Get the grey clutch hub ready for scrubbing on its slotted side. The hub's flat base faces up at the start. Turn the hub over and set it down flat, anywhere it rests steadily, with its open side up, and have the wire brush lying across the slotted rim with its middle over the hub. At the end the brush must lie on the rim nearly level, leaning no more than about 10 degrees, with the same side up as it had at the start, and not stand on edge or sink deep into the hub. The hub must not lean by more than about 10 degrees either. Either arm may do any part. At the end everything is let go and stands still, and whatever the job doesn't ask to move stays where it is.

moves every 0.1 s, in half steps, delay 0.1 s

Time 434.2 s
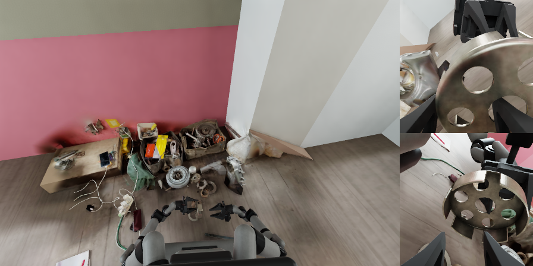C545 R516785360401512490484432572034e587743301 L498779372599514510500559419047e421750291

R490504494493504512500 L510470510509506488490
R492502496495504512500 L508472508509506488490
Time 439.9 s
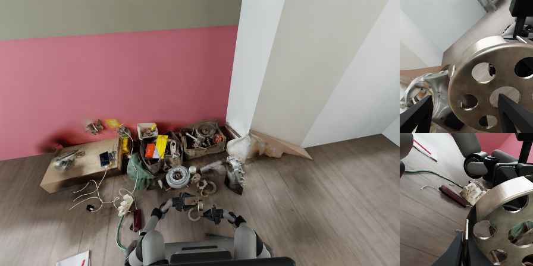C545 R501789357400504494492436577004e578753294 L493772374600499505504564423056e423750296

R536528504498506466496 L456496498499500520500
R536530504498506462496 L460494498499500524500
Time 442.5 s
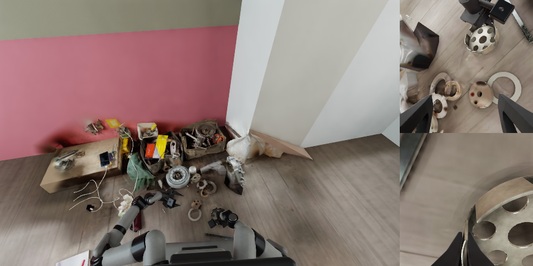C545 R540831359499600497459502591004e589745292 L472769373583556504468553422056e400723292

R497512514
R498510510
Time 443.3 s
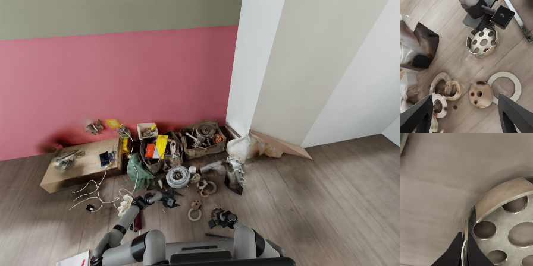C545 R540835360500600498459502591004e587746292 L472769374583556504468553422056e400723292

R498498506
R498498506
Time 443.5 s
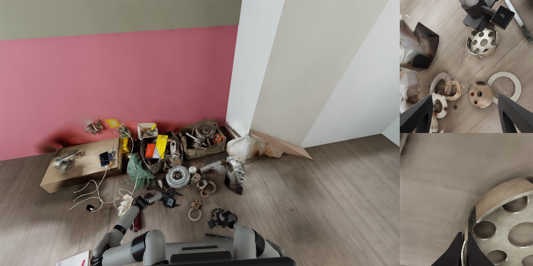C545 R540835360499600498459502591004e587746292 L472769374583556504468553422056e400723292

R498498506
R498498506
R498498504
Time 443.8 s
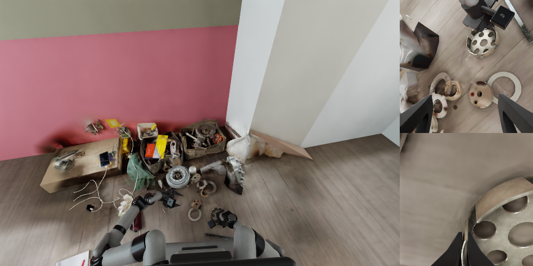C545 R540835360500600498459501591004e587746292 L472769374583556504468553422056e400723292

hold
hold
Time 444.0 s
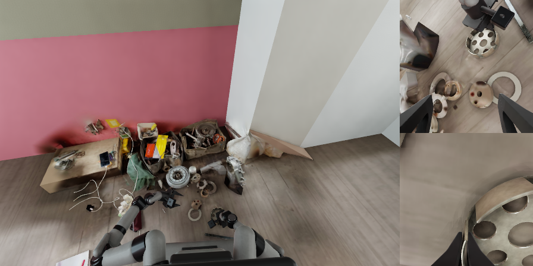C545 R540835360500600499459501591004e587747292 L472769374583556504468553422056e400723292

R498500502500500500520
R498500502500500500520
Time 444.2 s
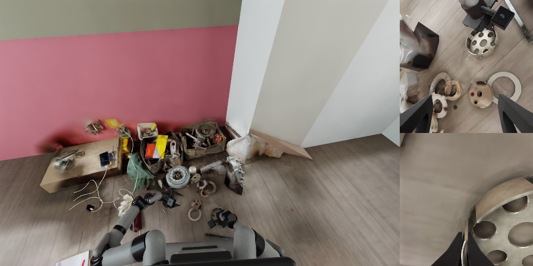C545 R540835361500600499459501591006e587747293 L472769374583556504468553422056e400723292

R498500500500500500516
hold
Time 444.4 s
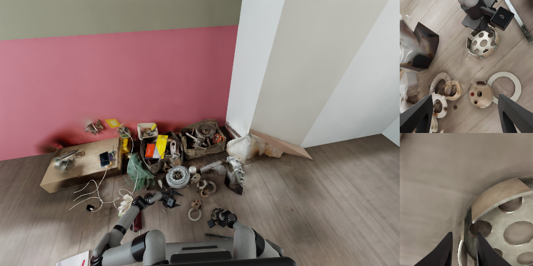C545 R539835361499600499459500591022e586747293 L472769374583556504468553422056e400723292

R502502496
R502502498
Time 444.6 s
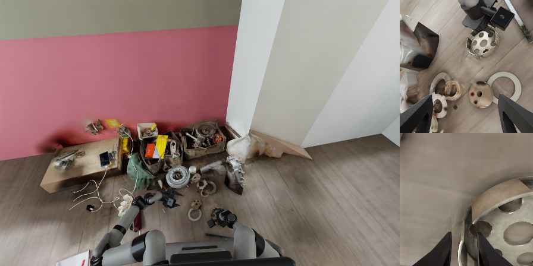C545 R539835361499600499458500591023e587747293 L472769374583556504468553422056e400723292

hold
R502480498
R502458498
R500446490498510500500
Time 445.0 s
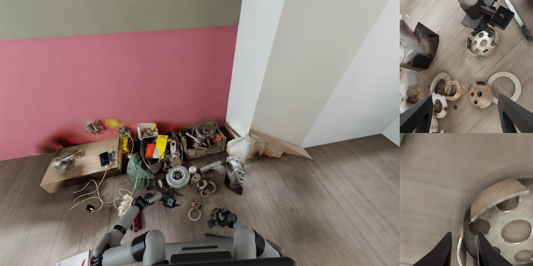C545 R538832361499600500458500591023e587746293 L472769373583556504468553422056e400723292

R501448480496518498500
R496472464494528498506
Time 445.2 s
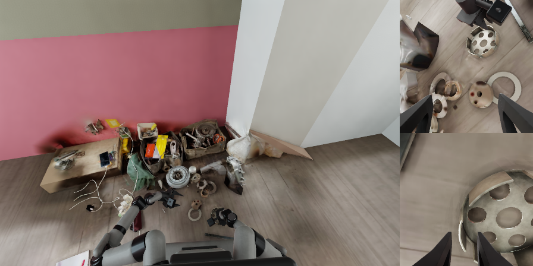C545 R538826361499600500462499592023e589744292 L472769373583556504468553422056e400723292

R492500448492534500506
R489516437488536499507
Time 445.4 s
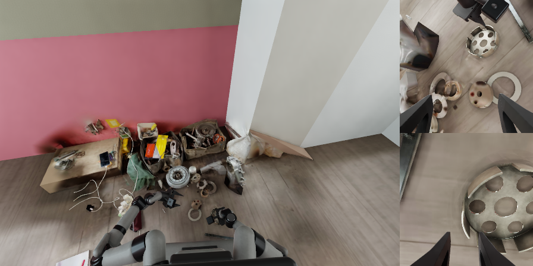C545 R538823357500600499475501597028e590745290 L472769373583556504468553422056e400723292

R487512441490538500500
R480504451492538502505
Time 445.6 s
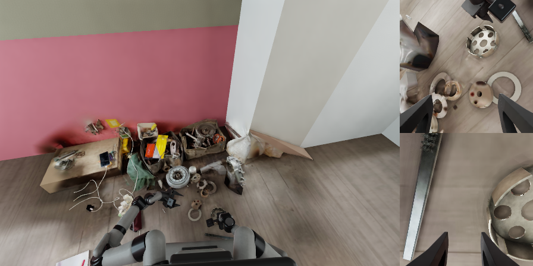C545 R538825352501600496485504599030e589746287 L472769373583556504468553422056e400723292

R480504449492538502500e490508492
R484516453492532500500e490508496
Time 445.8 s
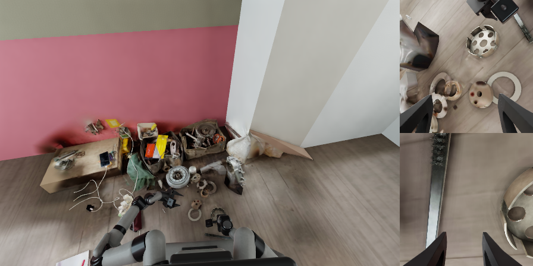C545 R536825347500600493499507600033e587748285 L472769373583556504468553422056e400723292

R490522467496524500500
R496514492500514500500
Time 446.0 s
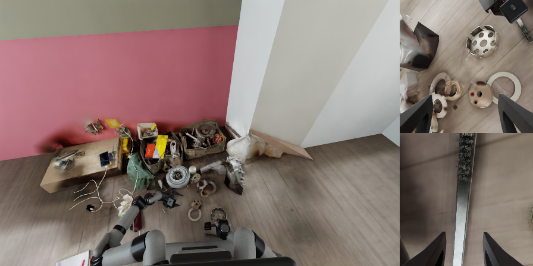C545 R534827342499599490509510599033e586749285 L472769373583556504468553422056e400723292

R500522490
R502526496
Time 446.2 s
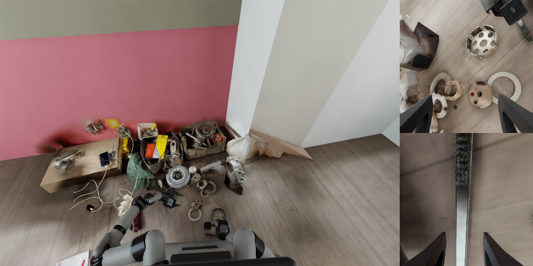C545 R534828341498600490512510599033e585750284 L472769373583556504468553422056e400723292

R502526498
R500520500e494504502
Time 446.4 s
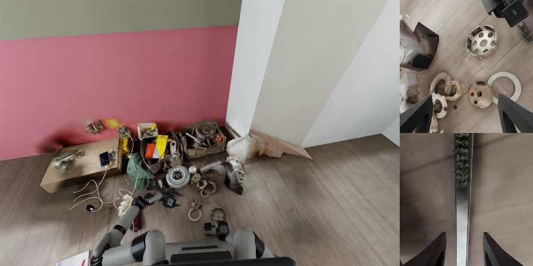C545 R534831341499600490513510599033e584751283 L472769373583556504468553422056e400723292

R500516498e496502502
R502514498
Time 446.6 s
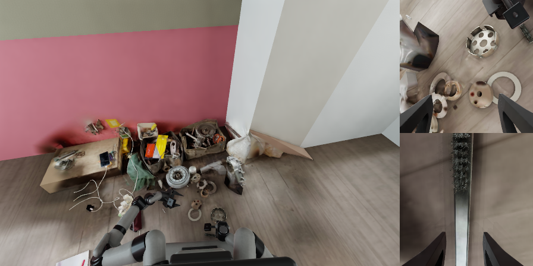C545 R534833341499600490513510599033e584751283 L472769373583556504468553422057e400723292

R496514498
R496514498
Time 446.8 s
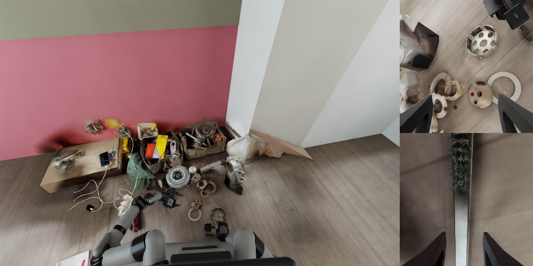C545 R534834341499600491513509599033e584751283 L472769373583556504468553422056e400723292

R498514498
R500510498
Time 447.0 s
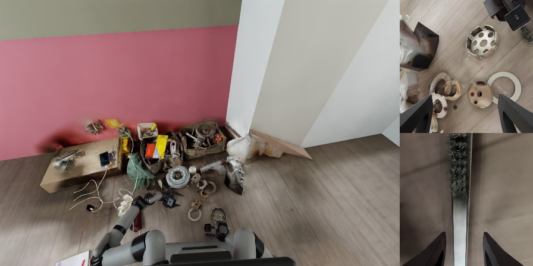C545 R534835341499600491513509599033e583752283 L472769373583556504468553422057e400723292

R500506500
hold
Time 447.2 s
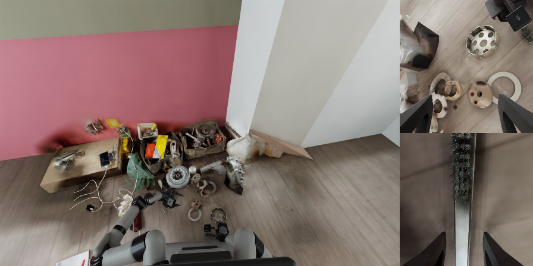C545 R534836340499600490513510599033e583752283 L472769373583556504468553422056e400723292

hold
hold
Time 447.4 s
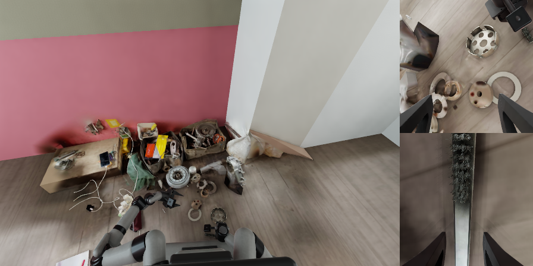C545 R534836340499600490513510599033e583752283 L472769373583556504468553422056e400723292

hold
hold
hold
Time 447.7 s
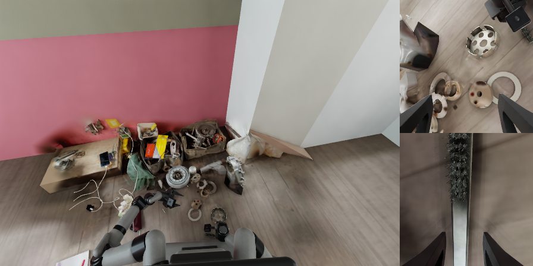C545 R534836341499600490513510599033e583752283 L472769373583556504468553422057e400723292

hold
R500502496500500500491
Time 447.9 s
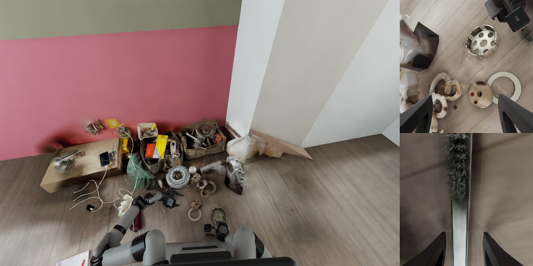C545 R534836341499600490513510599033e582752283 L472769373583556504468553422056e400723292

R500502496500500500491
R500502496500500500470
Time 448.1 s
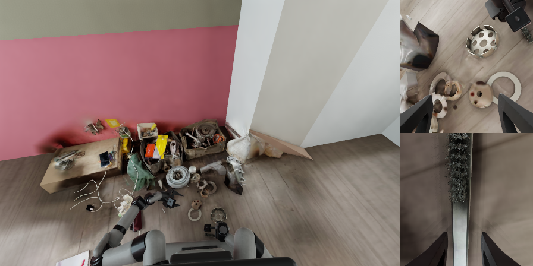C545 R534836341499600490514510599027e582752283 L472769373583556504468553422057e400723292

R500500498500500500476
R500500500500500500487
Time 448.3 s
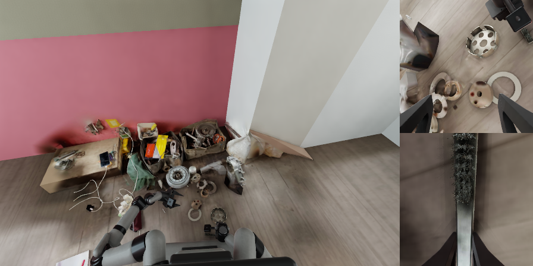C545 R534836340499600490514510599014e582752283 L472769373583556504468553422056e400723292

R502500500500500500487
R502500500500500500487
R500486502
R500474504
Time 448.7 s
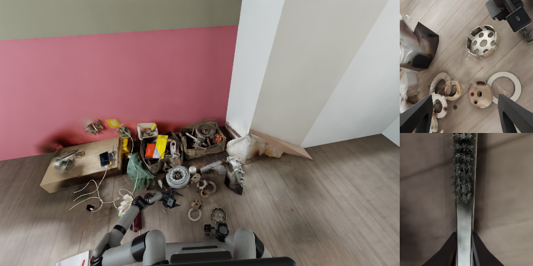C545 R534836340498600491514510599014e583752283 L472769373583556504468553422056e400723292

R499452524506498500490
R500440540510496498490
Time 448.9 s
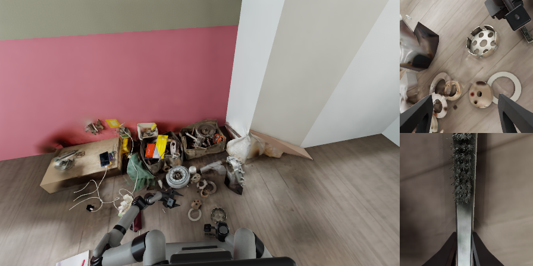C545 R533834341498600491514510599014e583752283 L472769373583556504468553422056e400723292

R499446564512494497490
R499462570512494497490
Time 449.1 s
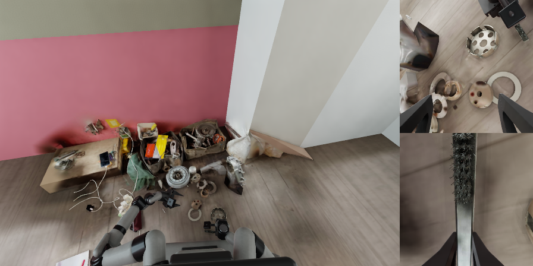C545 R533828345498600494512506599014e585750285 L472769373583556504468553422057e400723292

R495474562510496498490
R493486564
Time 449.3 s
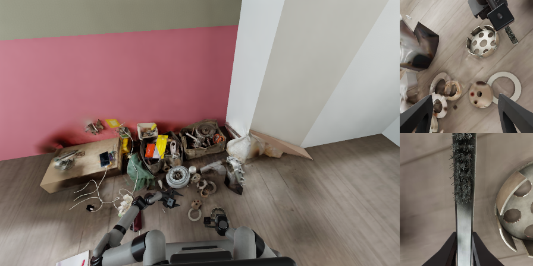C545 R533825352499600498511502599014e584749289 L472769373583556504468553422056e400723292

R495494572
R496492578e479496553
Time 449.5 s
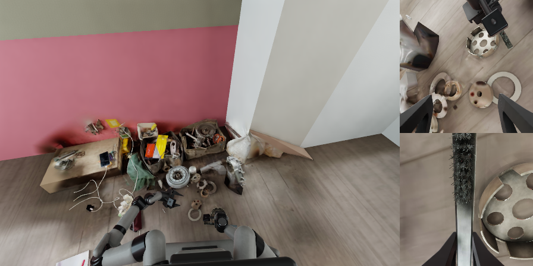C545 R533825359500600499510501599014e582750293 L472769373583556504468553422057e400723292

R489494564e480494547
R494500552
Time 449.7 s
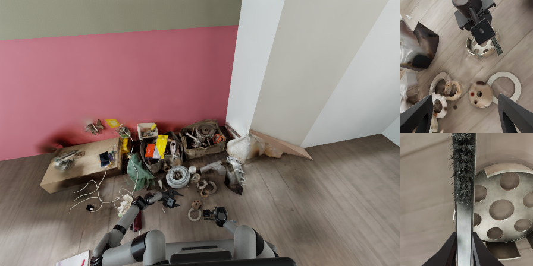C545 R533825364500600499511501599014e580750296 L472769373583556504468553422056e400723292

R490506538
R494504532
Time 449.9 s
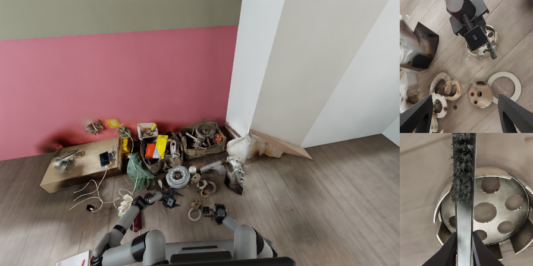C545 R532825368500600499510501599014e578750299 L472769373583556504468553422057e400723292

R497498528
R499498524
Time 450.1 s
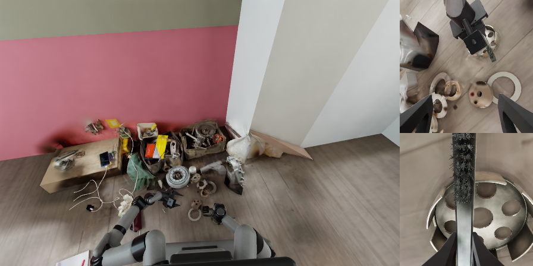C545 R532827370499600498510502599014e577750300 L472769373583556504468553422057e400723292

R499506516
R499508512
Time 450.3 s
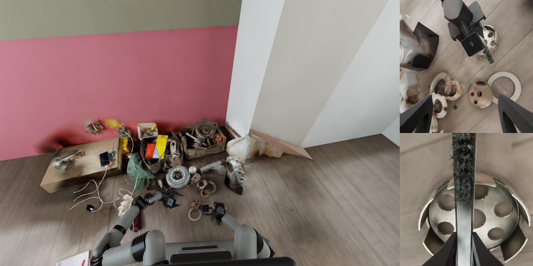C545 R532827371499600499510501599014e576751301 L472769373583556504468553422057e400723292

R497506512
R497504514
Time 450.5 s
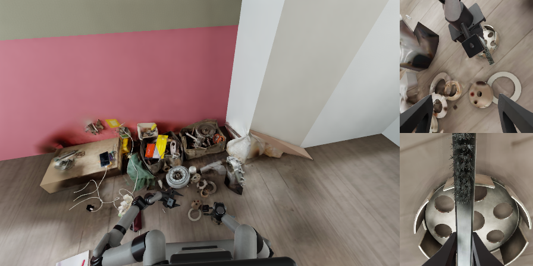C545 R532829372499600499510501599014e575751302 L472769373583556504468553422057e400723292

R498506510
R500504508
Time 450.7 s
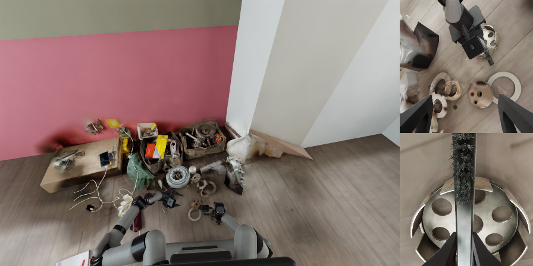C545 R532829372499600499510501599014e575751302 L472769373583556504468553422057e400723292

R500504506e502494508
R502502504
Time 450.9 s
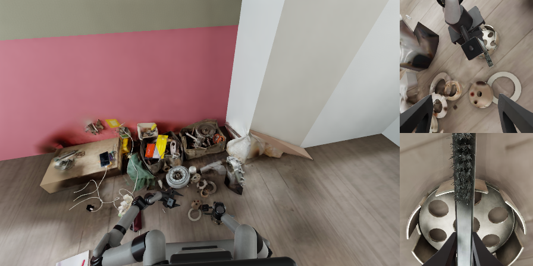C545 R531829374499600500510501599014e574751302 L472769373583556504468553422057e400723292

hold
hold
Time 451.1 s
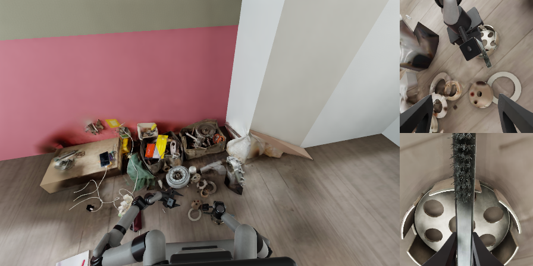C545 R532829374499600500510500599014e574751303 L472769373583556504468553422057e400723292

R496502496
R498502496
R498502496
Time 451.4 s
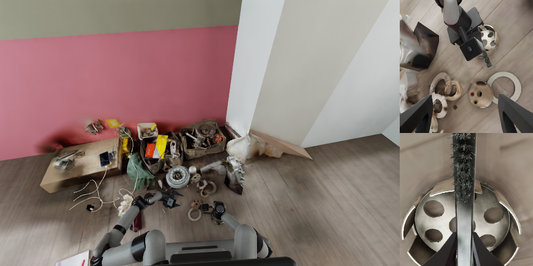C545 R531829374499600500510500599014e574751303 L472769373583556504468553422057e400723292

hold
hold
